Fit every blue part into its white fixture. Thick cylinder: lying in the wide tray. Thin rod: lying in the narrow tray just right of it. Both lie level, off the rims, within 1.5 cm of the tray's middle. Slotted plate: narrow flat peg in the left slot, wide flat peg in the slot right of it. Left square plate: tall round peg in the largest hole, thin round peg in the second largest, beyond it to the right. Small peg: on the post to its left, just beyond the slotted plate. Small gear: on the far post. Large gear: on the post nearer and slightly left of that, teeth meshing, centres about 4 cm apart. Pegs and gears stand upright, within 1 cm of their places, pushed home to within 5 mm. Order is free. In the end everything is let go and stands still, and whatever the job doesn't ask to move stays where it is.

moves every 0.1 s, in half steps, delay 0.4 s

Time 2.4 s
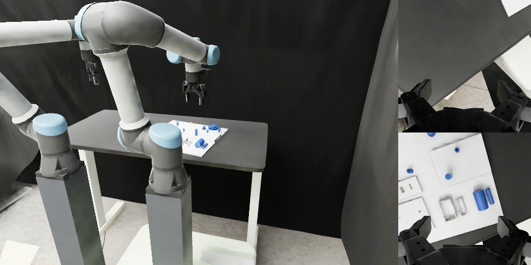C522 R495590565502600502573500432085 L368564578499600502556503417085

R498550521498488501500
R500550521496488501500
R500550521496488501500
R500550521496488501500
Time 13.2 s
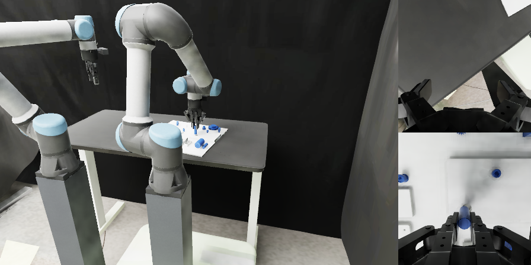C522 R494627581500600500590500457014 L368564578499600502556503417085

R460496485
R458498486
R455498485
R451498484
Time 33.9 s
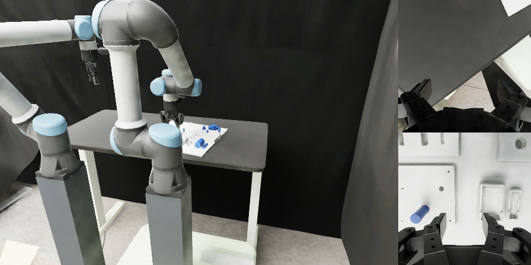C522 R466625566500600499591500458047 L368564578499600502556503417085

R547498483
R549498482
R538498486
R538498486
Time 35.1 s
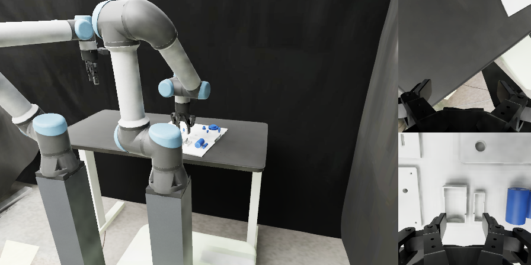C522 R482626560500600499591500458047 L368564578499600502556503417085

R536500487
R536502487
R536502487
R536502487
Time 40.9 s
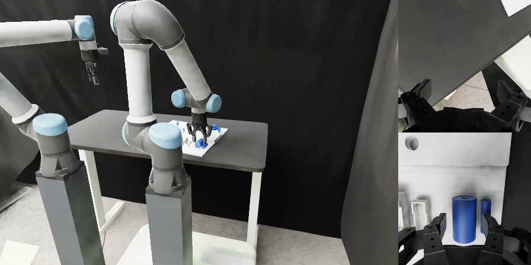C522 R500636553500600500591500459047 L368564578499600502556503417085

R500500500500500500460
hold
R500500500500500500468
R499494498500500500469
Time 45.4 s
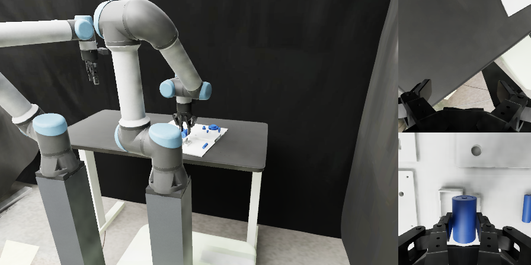C522 R481626562500600500591500459030 L368564578499600502556503417085

R483506505498502501490
R483506505
R487506504
R489508504
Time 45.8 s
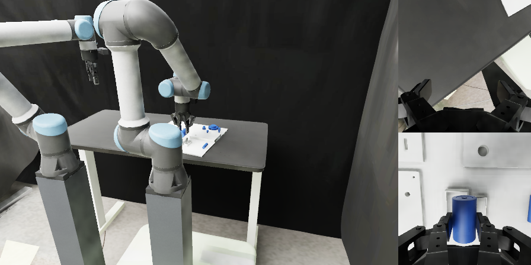C522 R479626563500600500591500459030 L368564578499600502556503417085

R490508503
R492510502
R494510502
R496510501
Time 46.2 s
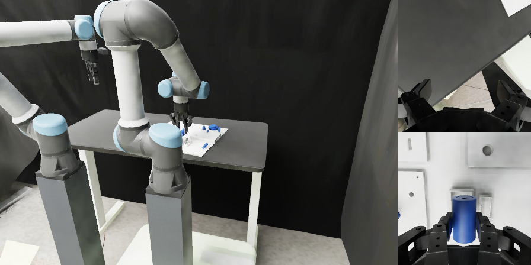C522 R478626564500600500591500458030 L368564578499600502556503417085

R496512499
R496512499
R497512499
R497514497
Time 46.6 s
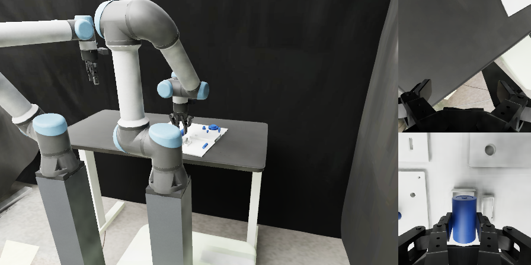C522 R477627564500600500591500458030 L368564578499600502556503417085

R496514495
R496516495
R496516495
R496516495
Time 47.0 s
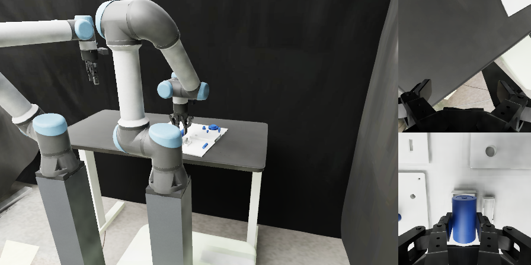C522 R477628564500600500591500458030 L368564578499600502556503417085

R496514495
R496512495
R496510495
R496508495
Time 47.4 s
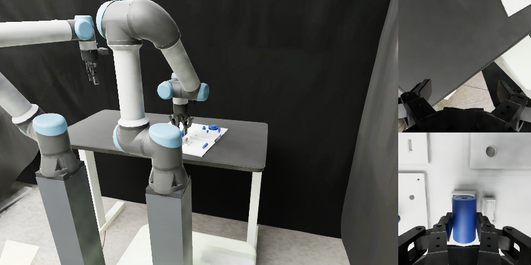C522 R477629564500600500591500458030 L368564578499600502556503417085

R496506495
R496504495
R497502497
hold
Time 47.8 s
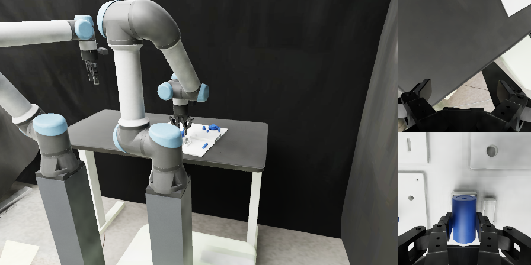C522 R477629564500600500591500458030 L368564578499600502556503417085

hold
hold
hold
R501502502
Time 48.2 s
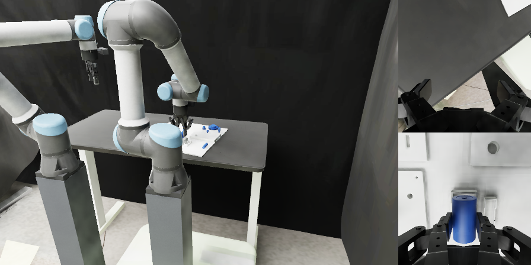C522 R477630564500600499591500458030 L368564578499600502556503417085

R501504502502502499490
R501508502
R500510500
R500512500
R500512500
R500510500
R500510500
R500508500
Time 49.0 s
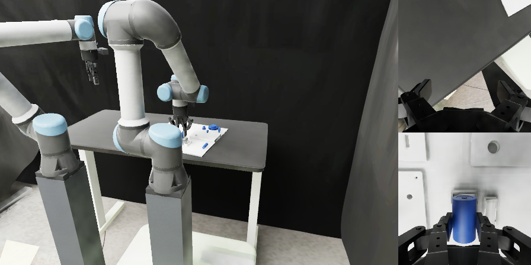C522 R477631564500600500591500458030 L368564578499600502556503417085

R500508500
R500508500
R501508502
R501508502
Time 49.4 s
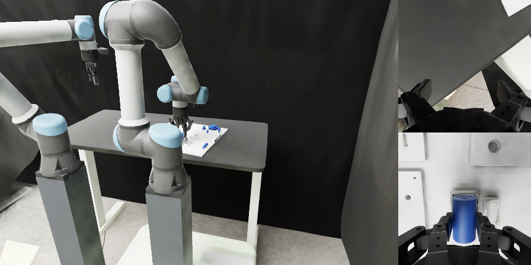C522 R476632564500600500591500457030 L368564578499600502556503417085

R501508502
R500508500
R500508500
R500508500
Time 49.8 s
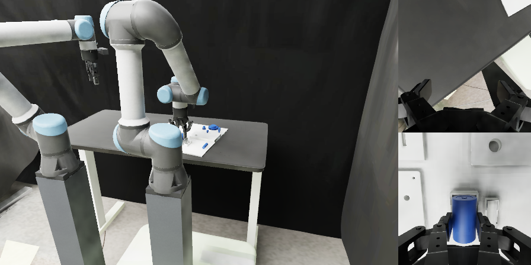C522 R476633564500600500591500457030 L368564578499600502556503417085

R500510500
R500510500
R500508500
R500508500
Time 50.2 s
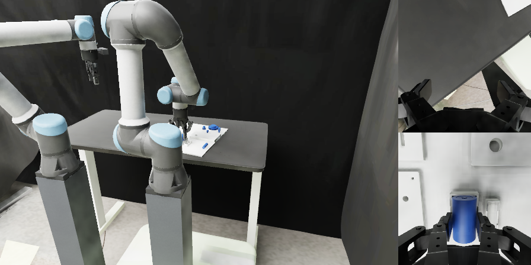C522 R477634564500600500591500457030 L368564578499600502556503417085

R500504500
hold
hold
hold
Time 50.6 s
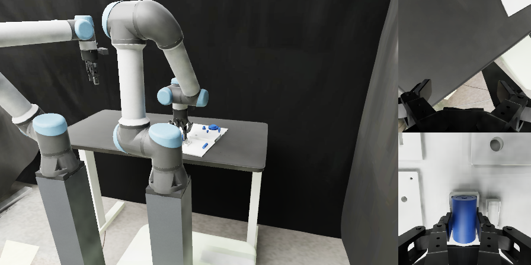C522 R476635564500600500591500457030 L368564578499600502556503417085

R501500502500500500514
R501500502500500500513
R501500502500500500513
R501500502500500500513
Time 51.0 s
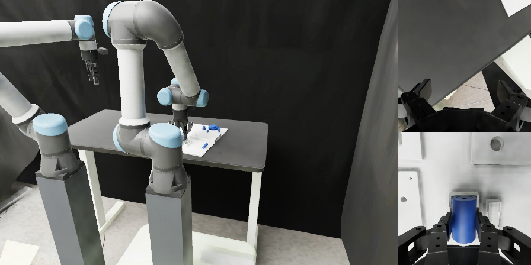C522 R476635564500600500591500457030 L368564578499600502556503417085

R501500502500500500508
hold
hold
hold
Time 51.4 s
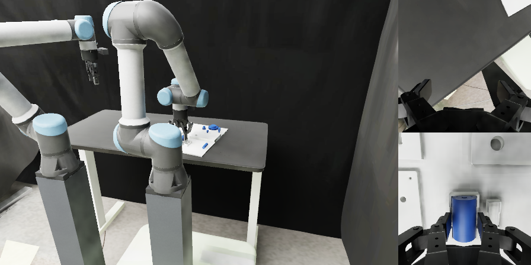C522 R476636564500600500591500457043 L368564578499600502556503417085

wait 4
R500486500
R499476498
R499476498
R500472500
R502472499
R508474498
R511476494
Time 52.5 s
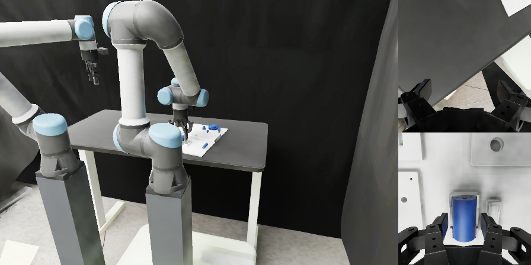C522 R476634564500600500591500457043 L368564578499600502556503417085

R522480491500500500485
R531484486500498500485
R539486484500498500485
R542490480
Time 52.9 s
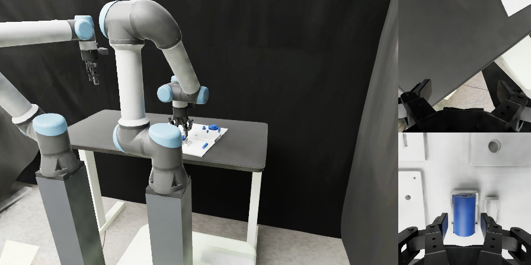C522 R477631564500600500591500458043 L368564578499600502556503417085

R545492477
R545496475
R545498475
R544500474500498500500
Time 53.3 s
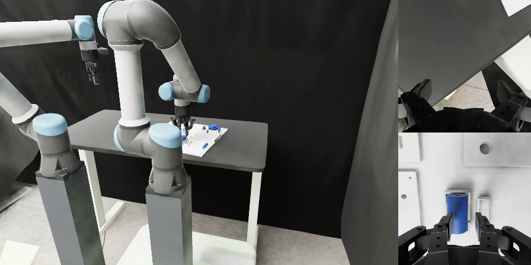C522 R481629562500600500591500458028 L368564578499600502556503417085

R541500477
R540502475
R541502477
R542504474
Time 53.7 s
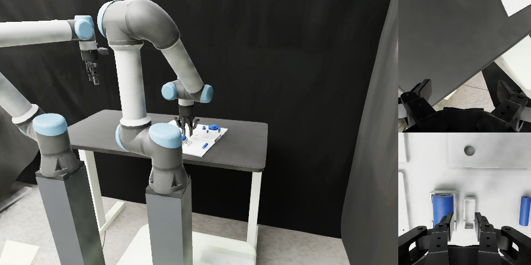C522 R486629560500600500591500459028 L368564578499600502556503417085

R545504475500498500500
R544504474
R545506475
R539504477
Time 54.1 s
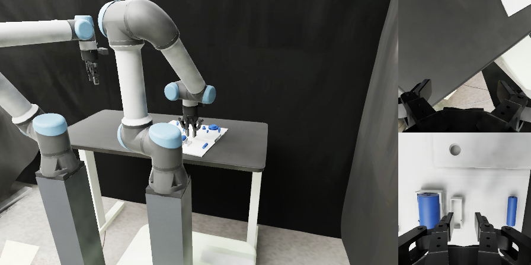C522 R491629557500600500591500459028 L368564578499600502556503417085

R535506478
R533506479
R531506480500498500500
R530506482
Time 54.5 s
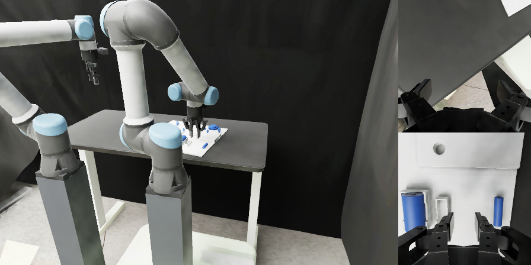C522 R496630555500600500592500460028 L368564578499600502556503417085

R528506483
R524508484
R522508485
R517508486
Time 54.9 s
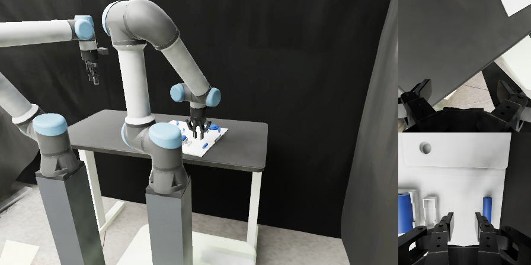C522 R500630553500600500592500460028 L368564578499600502556503417085

R515508487
R513508488
R513508488
R511510488
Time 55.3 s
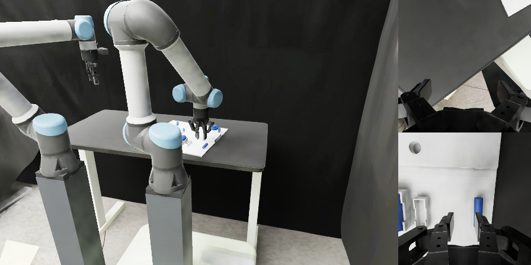C522 R503631552500600500592500461028 L368564578499600502556503417085

R512510490
R510510491
R508508491
R508508491
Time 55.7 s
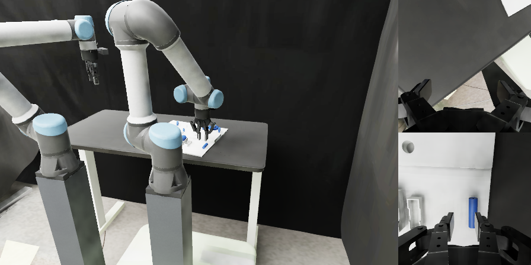C522 R505631551500600500592500461028 L368564578499600502556503417085

R506506492
R504508492
R504508492
R502510493
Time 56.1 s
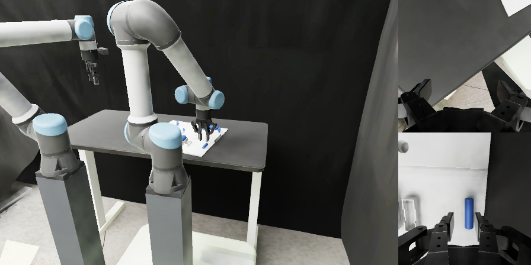C522 R506632551500600500592500461028 L368564578499600502556503417085

R502510493
R502510493
R502508493
R502510493
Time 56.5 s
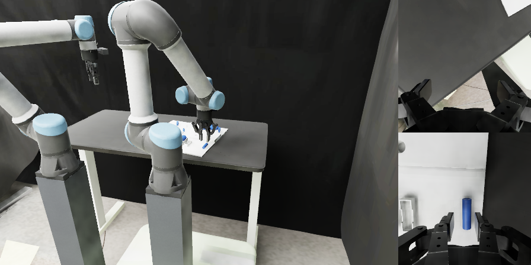C522 R507632550500600500592500461028 L368564578499600502556503417085

R500510494
R500512494
R498512494
R498510494
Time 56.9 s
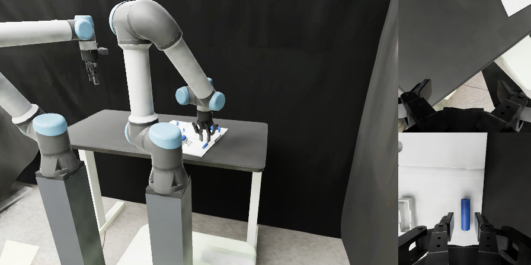C522 R507633550500600500592500461028 L368564578499600502556503417085

R498508494
R498506494
R498504494
R498504494
